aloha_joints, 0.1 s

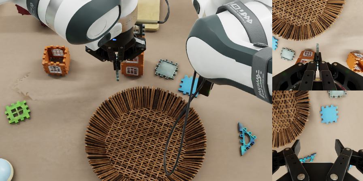R joints 3 -1 23 -125 1 123 -40, 463 -142 121, 0 0 -100, 91 -42 0, 72. L joints -10 12 -27 -112 9 124 136, 506 65 108, 3 1 -100, -7 100 1, 6. Camera -7 2 867, 50 2 -86, 4 -100 0
[-0.183, 0.212, -0.465, -1.955, 0.165, 2.163, 2.381, 0.06, 0.057, -0.024, 0.394, -2.188, 0.024, 2.149, -0.690, 0.82]

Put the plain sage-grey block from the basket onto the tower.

[-0.173, 0.137, -0.478, -1.852, 0.090, 1.974, 2.448, 0.00, 0.057, -0.024, 0.394, -2.188, 0.024, 2.149, -0.690, 0.82]
